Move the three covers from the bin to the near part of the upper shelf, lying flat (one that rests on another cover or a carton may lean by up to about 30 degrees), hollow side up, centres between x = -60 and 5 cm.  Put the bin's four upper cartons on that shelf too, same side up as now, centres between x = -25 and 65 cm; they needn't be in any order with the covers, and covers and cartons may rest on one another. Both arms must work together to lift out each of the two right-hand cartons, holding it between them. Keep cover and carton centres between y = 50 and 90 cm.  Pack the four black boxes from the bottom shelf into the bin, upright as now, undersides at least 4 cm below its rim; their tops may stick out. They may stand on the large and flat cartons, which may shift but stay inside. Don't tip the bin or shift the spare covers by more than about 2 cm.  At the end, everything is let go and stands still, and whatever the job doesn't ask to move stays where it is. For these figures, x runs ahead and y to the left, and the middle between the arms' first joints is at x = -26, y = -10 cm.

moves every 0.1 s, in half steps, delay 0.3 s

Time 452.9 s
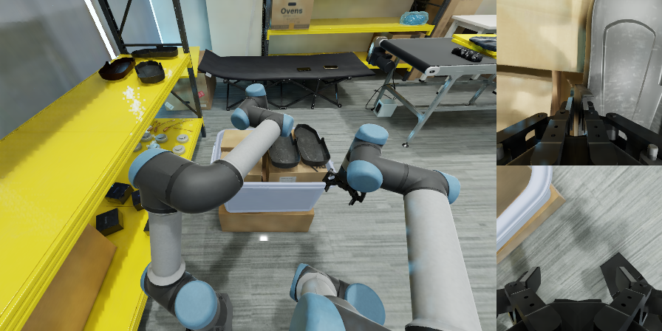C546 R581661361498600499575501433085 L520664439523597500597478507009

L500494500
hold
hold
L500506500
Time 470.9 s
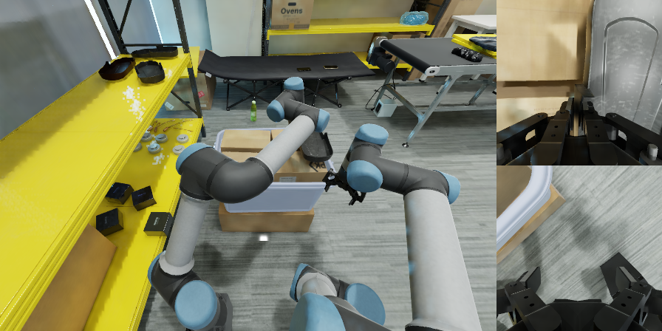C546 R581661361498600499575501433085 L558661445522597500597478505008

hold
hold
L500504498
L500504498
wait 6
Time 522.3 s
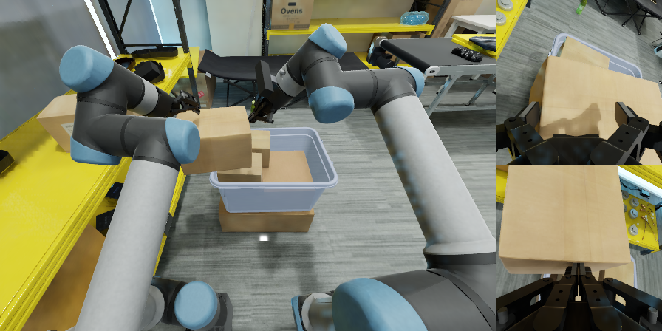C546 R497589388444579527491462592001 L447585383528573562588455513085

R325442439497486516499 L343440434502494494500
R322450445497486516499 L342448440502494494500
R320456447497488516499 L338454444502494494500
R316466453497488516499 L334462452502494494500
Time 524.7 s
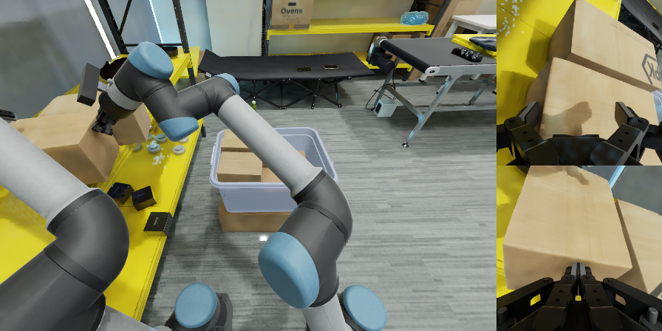C546 R391581367421560510484463592001 L341576360525570567582448523085

R492506490 L510500500
R492506490 L510498500
R492506490 L510498498
R492506490 L510498498
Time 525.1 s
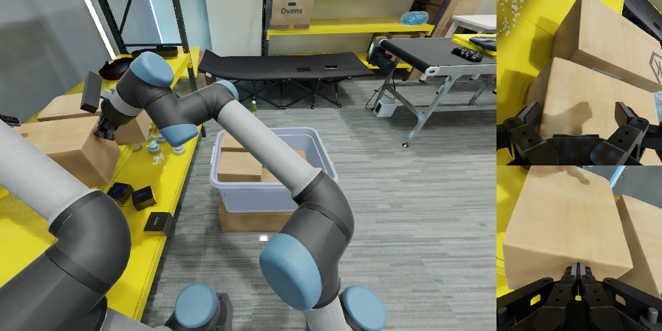C546 R390585367421560510484463592001 L340579360525570567582448523085

R492506490 L510498498
R492506490 L510498498
R492506490 L510498498
R492506490 L510498500
R492506490 L510498500
R492506490 L510498500
R502504496 L500500496
R514504499500500500499 L488500492
R530494501 L480492499504500500500
R544484502 L474484505508500502500
R572466509502502500499 L475458527522500503500
R597452514 L478434545536500507500
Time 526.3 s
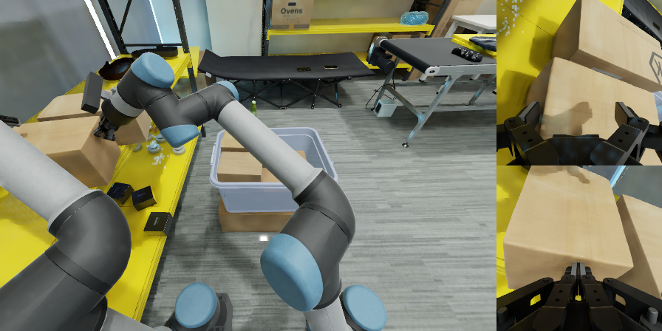C546 R391585367421560510484463592001 L340579360525570567582448523085

R624462547504506498499 L495418566542500508500
R645476580504508496499 L511410582546500510500
R661492614506512494499 L562430596532502509500
R669504635508514492499 L610448606518504507500
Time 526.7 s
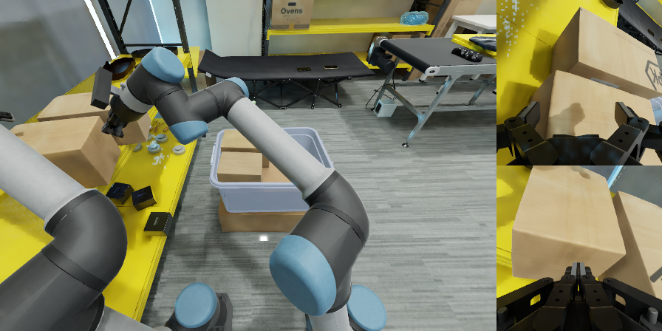C546 R399582368421560511485463592001 L337575363524565572583448519085

R676510647508514492499 L651468614506506506500
R678514655508514492499 L679482621498506504500
R680518655508514492499 L693488623492508504500
R680522657508514492499 L701492624490508504500
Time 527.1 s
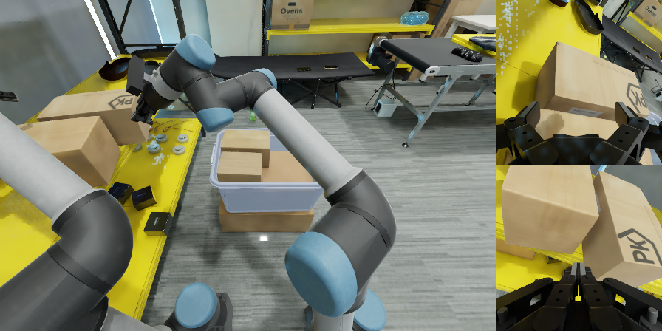C546 R417580381423562516488461591001 L342567374522555581585449511085

R678532653508514492499 L703494624490508504500
R678542649510514492499 L705496624488506506500
R676554645510514492499 L703496624488506506500
R674566639510514492499 L703498624488506506500
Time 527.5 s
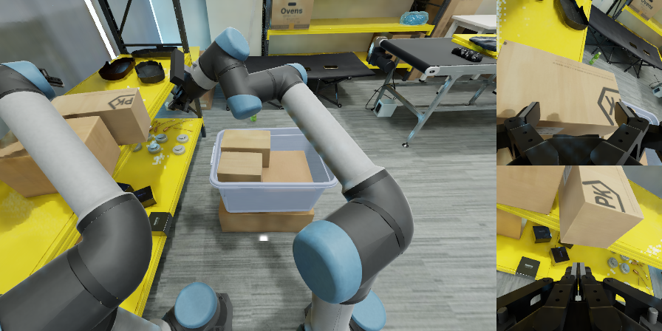C546 R438583400427564523492458591001 L364565389524557579587451510085

R669580633508514492499 L699506622488506504500
R667590630508514492499 L695514622488508504500
R665604624508514492499 L687530621488508504500
R663616620510514492499 L679544619488508504500
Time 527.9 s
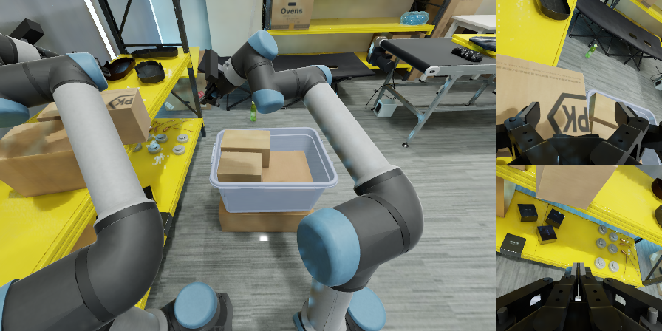C546 R459589418431566530496455589001 L388565405524561575588454509085

R661628616510514492499 L669564615488508504500
R660636612510514492499 L659582616488508504500
R658642610510514492499 L649604614486508507500
R658648608508514492499 L641622615486508507500
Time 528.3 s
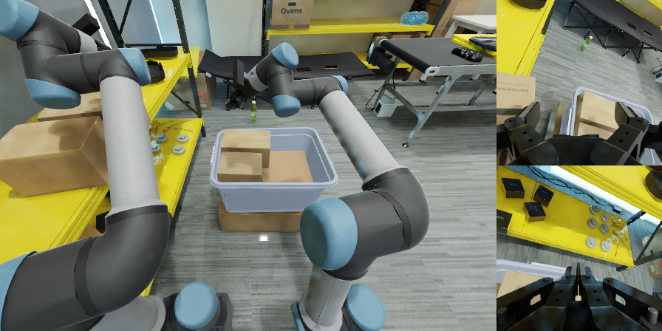C546 R477600431435567535499453588001 L408566418525565572589456509085

R656652608508514492499 L631644613486508507500
R656656608508514492499 L622660611486508507500
R656658608508514492499 L614674608484508507500
R654660608508514492499 L608684606484508507500
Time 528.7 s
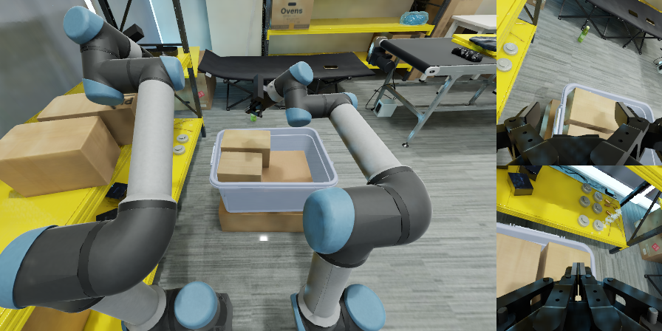C546 R498618446440568542503449586001 L428578434526570567591459508085

R638660595508514494499 L606690606484508505500
R619660583506512494499 L604694606484508505500
R586646561506510494499 L602696606484508505500
R560632542504508496499 L602696604484508507500
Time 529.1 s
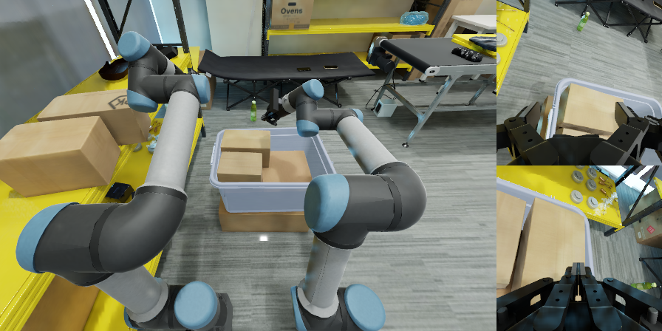C546 R517636459445569548506446584001 L442597448526574562592461507085

R535596525502506496499 L602696602484508507500
R521564513 L600698602486508507500
R510538508 L588692589486508507500
R506522504 L575688575486506505500
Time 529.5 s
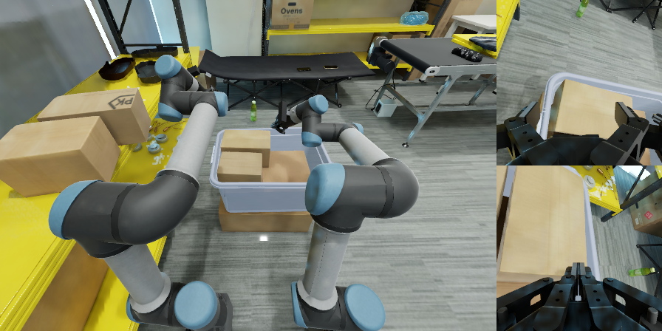C546 R529653467449569552509444582001 L455620461527578556593464506085

R502514504 L554664552488506504500
R502508502 L535642533490504504500
R500504502 L521602517494504502500
L510568508
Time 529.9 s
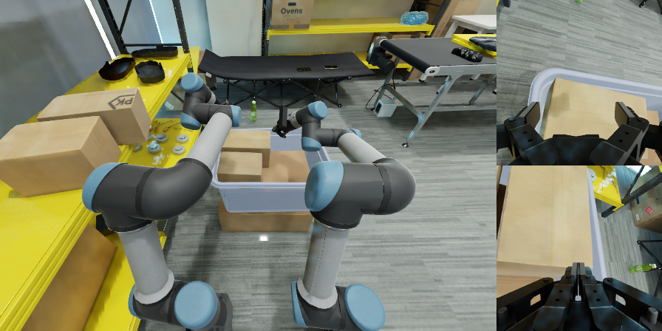C546 R530659468450569553509444582001 L465642472526582551594466505085

L506540502
L502524500
R500496500 L502514498
R500496500 L502510498
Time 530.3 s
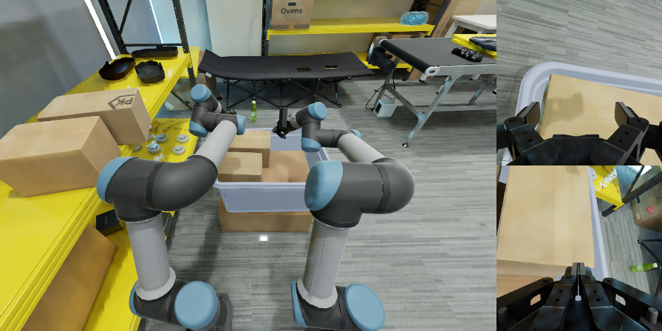C546 R530660468451569553509444582001 L469655475526583549594468505085

R500496500 L502504498
R500496500
hold
hold
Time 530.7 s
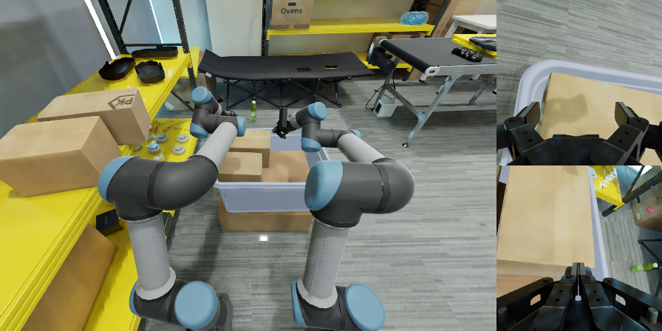C546 R530660468451569553509444582001 L469657475526583548595468504085

hold
R502512498 L496512500
R502526498 L496528500
R504542496 L494542502
R506554496502502500499 L492554502
R504558496 L492554502
R504556498 L492552502
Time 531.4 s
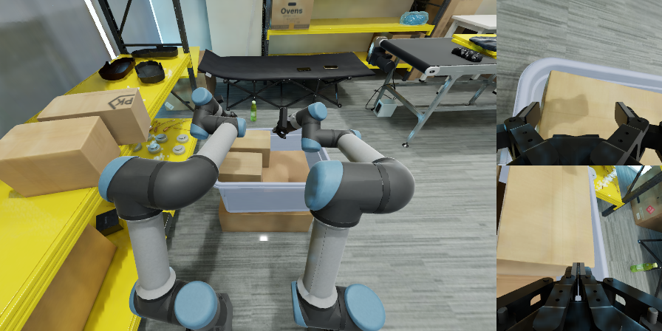C546 R531660468451569553509444582001 L469659475526584548595468504085

R502554498 L494546500
R502550500 L494542500
R502548500 L496536500
R500548500 L498532500
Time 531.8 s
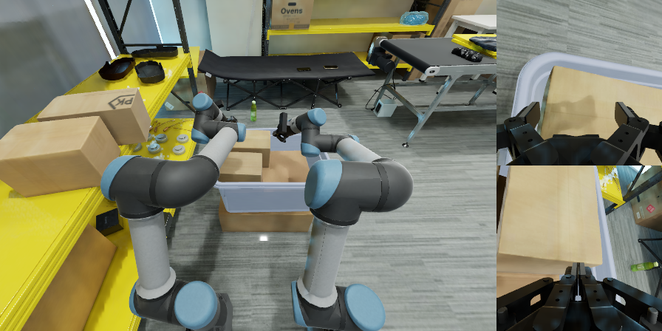C546 R531666468451568554510443582001 L469665475527584548595468504085

R500546498 L500530500
R500546498 L502526500
R498536498 L502526500
R494528500 L500526502
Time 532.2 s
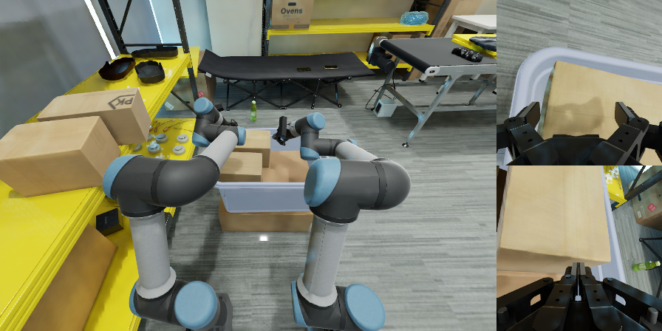C546 R531670468451568554510443581001 L469669475527584548595468504085

R488520500 L506520502
R482514501 L510514502
R480512499 L516508499
R478508497498498502499 L518504499500502500500
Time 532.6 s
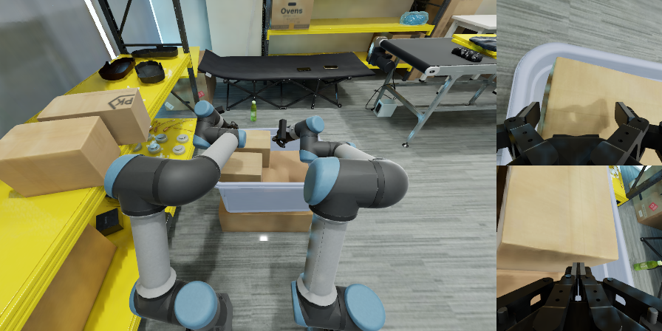C546 R531674468451568554510443581001 L469672475527584548595468504085

R478506495 L518502499
R478506495 L520500497500504498500
R480504495 L518500499
R482504495 L516500499
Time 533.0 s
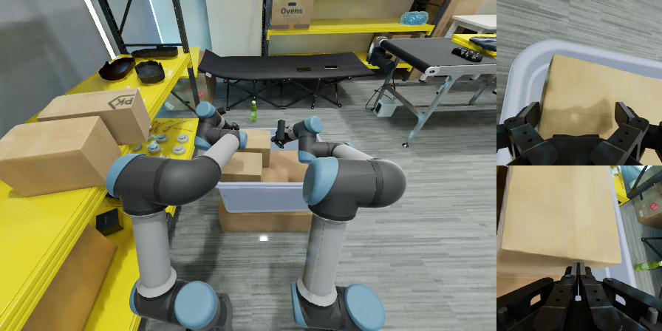C546 R529675468451568554510443582001 L470674475527584548595468504085

R482504497 L514500499
R482504497 L514500499
R482504497 L514500499
R482504495 L514500499
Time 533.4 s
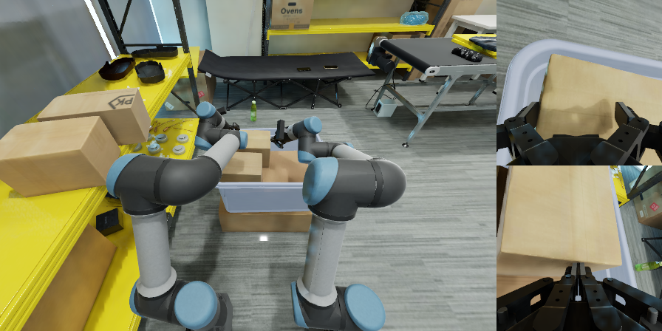C546 R529675468451568554511443582001 L471674475527584548595468504085

R482504495 L514500499
R482504495 L514500499
R482504495 L514500499
R482504495 L514500499
R482504495 L514500499
R482504495 L514500499
R482504495 L514500499
R482490495 L516484499
R480474495500496502499 L516468499
R480446495 L516438499500502494500
R480418495500494504499 L516410499500500492500
R480382493500494504499 L516372497500500490500
R480356491500494504499 L514344495500500488500
R480336489502494506499 L514324493502500488500
R479324485502494506499 L514312491501500486500
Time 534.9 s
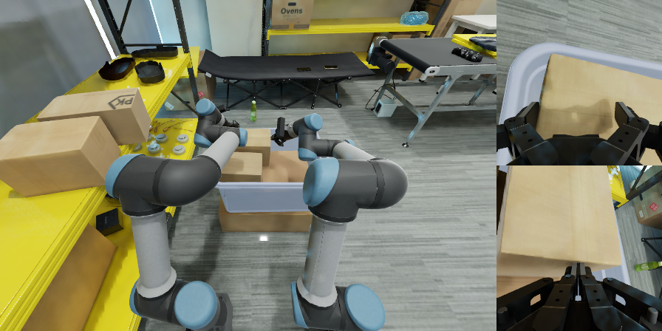C546 R529670468451569553511444582001 L471669475527584547594467504085

R479332483502494506499 L516318489501500486500
R479342483502494504499 L516328487502500488500
R479368485500494504499 L516354487502502490500
R479390485500494504499 L516378489502502490500
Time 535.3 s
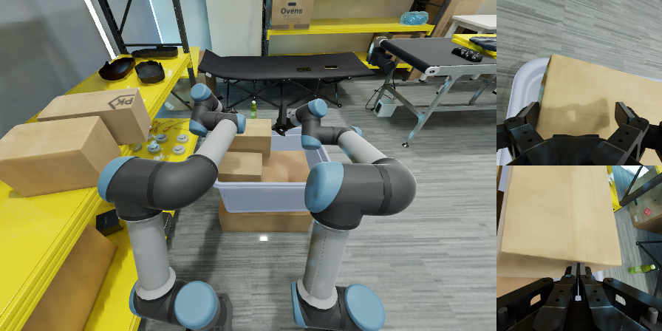C546 R529655468450568553511444582001 L471654475529583547593464505085

R479424487500494504499 L516410491502502492500
R480450489502496504499 L516438493502502494500
R480470491 L516458493502502496500
R480480493 L516470495
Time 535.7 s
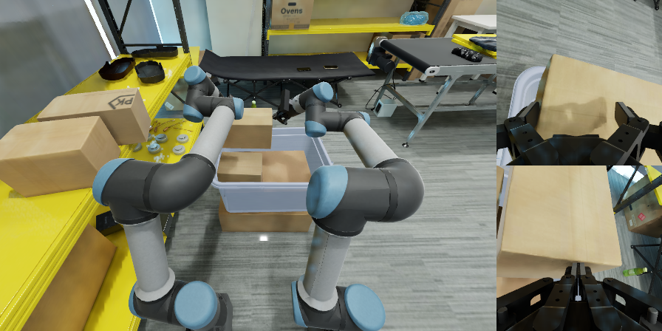C546 R529638467449568553510444582001 L471637474532582547592461506085

R480486493 L516476495
R480488493 L516478495
R480490493 L516480495
R480490493 L516480495
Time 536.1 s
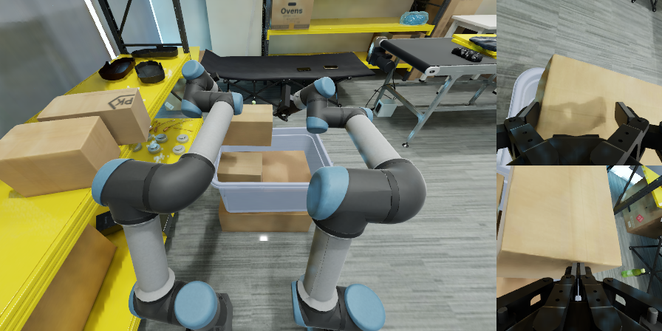C546 R529633466448567553511444582001 L471632474533582547591460507085

R480492493 L516482495
R480492493 L516482497
R480492495 L516482497
R480492493 L516482497
R480492493 L516482497
R480492493 L516482497
R480492493 L516484497
R480492495 L516484497
R480492495 L516484497
R480492495 L516484497
R480494493 L516484497
R480494493 L516484495
R480494493 L516484495
R475488483500494502499 L511478484
R471482471500494502499 L507472470504500496500
R464472447500490504499 L496462444502498494500
R455464428500488504499 L487454422502494494500
R444452400500486504499 L474442391502490492500
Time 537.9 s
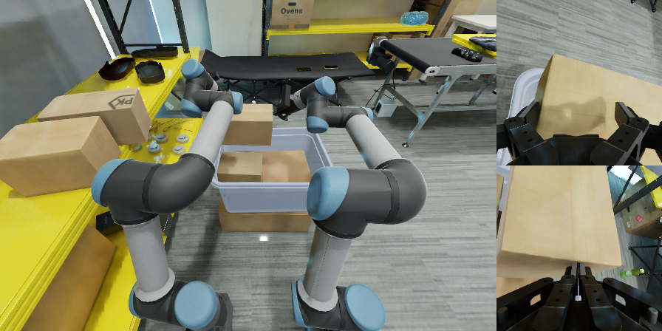C546 R529632466448567553510444582001 L470631473533582547591460507085

R435442380500484504499 L465430367502488492500
R426432359500482504499 L454420342502486492500
R422424343500482506499 L447414326502484492500
R417420333500480506499 L443410314502482492500
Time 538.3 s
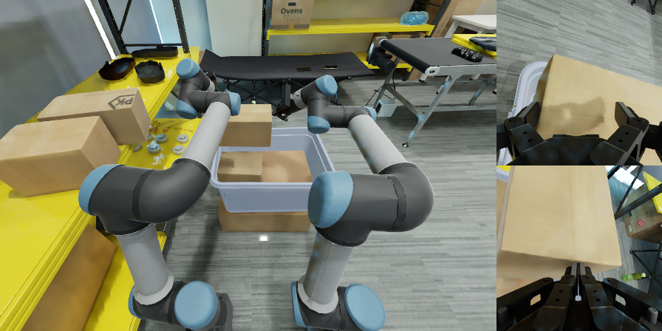C546 R527629459446567551509444582001 L468627465533582548591459509085

R417418327500480506499 L438410306502482492500
R415418325500480506499 L438410304502482490500
R415416323500478506499 L436410302502482490500
R415416323500478506499 L436410300502480490500
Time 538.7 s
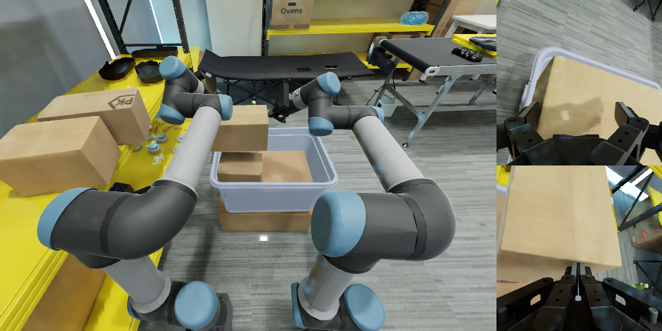C546 R520620443443566548504444583001 L461617446531581550589456515085

R417416321500478506499 L436410300502480492500
R417418321500478506499 L436410300502480490500
R417418321500478506499 L436410302502478490500
R417418321498478508499 L434410302504476488500
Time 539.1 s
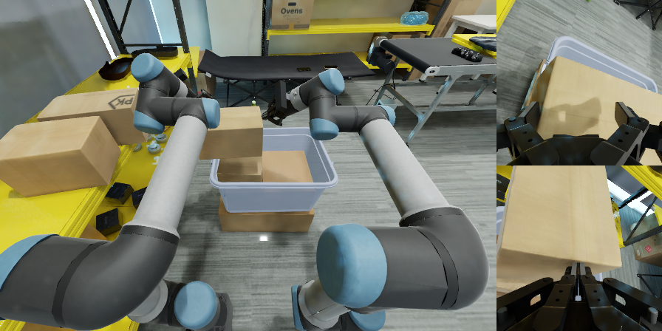C546 R513611425439565544500444583001 L453608425530580553586454522085

R419418323498478508499 L434410302503472486500
R419418323498476510499 L434410302503472486500
R419418323498476510499 L436410302503470486500
R419418323498476510499 L436412302503472486500
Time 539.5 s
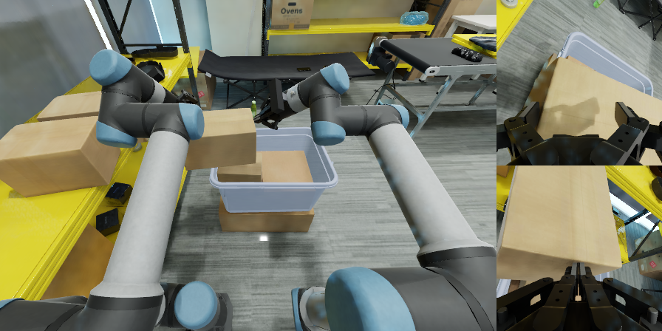C546 R503600403434564539494444582001 L443597399527578556581451531085

R419416323498476510499 L436410302503472486500
R417416323498478510499 L434410304503472486500
R415418325498478510499 L432410306505472486500
R405424334498478510499 L423414315505474486500
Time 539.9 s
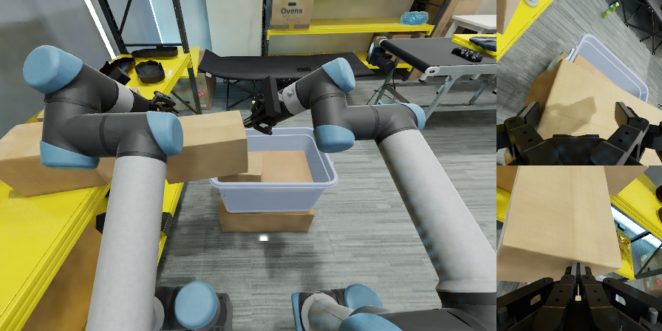C546 R494591383429562533489444582001 L434587376523577560574447540085

R400430340498480508499 L415420323505476486500
R386438352498482508499 L404428338506478488500
R377446363498482508499 L392434352508480490500
R363456375498484508499 L377444369508482490500
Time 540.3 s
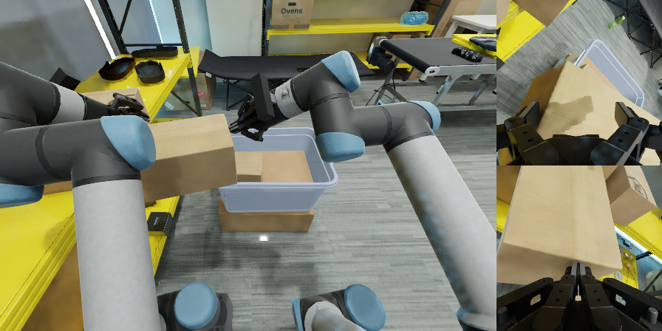C546 R485582363424560526484444581001 L424577353519575563566443548085

R351464386498486510499 L365452383508482492500
R336474400496486510499 L348462400508486494500
R322482409496488510499 L336470410508488496500
R309492419496490510499 L325480425508492500500
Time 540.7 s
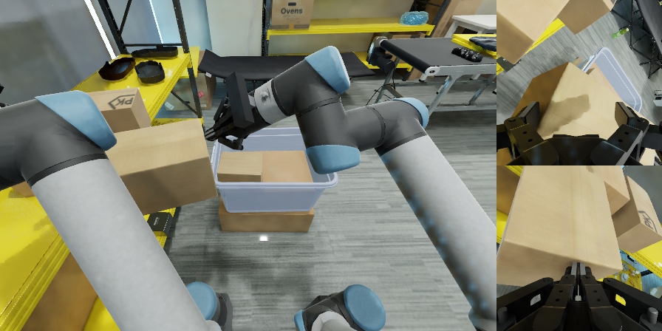C546 R473576349422558521481444581001 L413571337517574565560440553085

R299500428496490510499 L315488433508496502500
R293504432496490510499 L308492441508498502500
R289508434496492510499 L304496446506498502500
R287510436496492510499 L302498448506500502500
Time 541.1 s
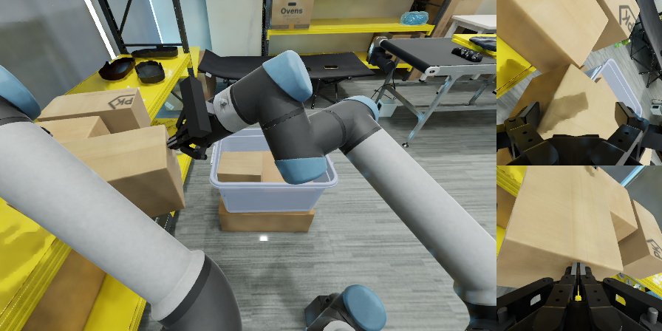C546 R451573337418555517479444580001 L391567324515573567555438555085

R285512436496492510499 L302498448506500504500
R291512440496492510499 L308500449506500504500
R298512442496492510499 L316500451506498504500
R322516447496492508499 L338502458
